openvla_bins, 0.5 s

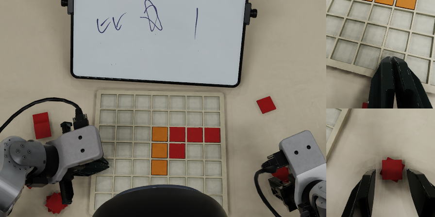R 194 109 876, -25 -15 96, 92 -36 18, 38. L -98 92 883, 68 13 72, 23 90 -37, 2. Camera 864, 2 -39 -92

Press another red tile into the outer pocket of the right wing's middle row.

128 128 128 128 128 128 102 128 128 128 128 128 128 7
